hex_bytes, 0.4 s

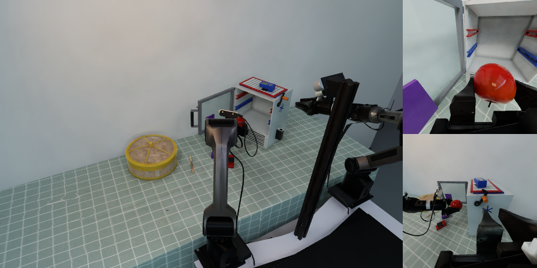R 411 574 1035, -72 19 67, 68 -1 74, 29. L 163 708 1082, 44 23 87, 89 -1 -45, 71. Camera 841, 0 58 82, 100 0 0

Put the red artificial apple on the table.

800800800800800800B2984D6CF6118EE8047CD506
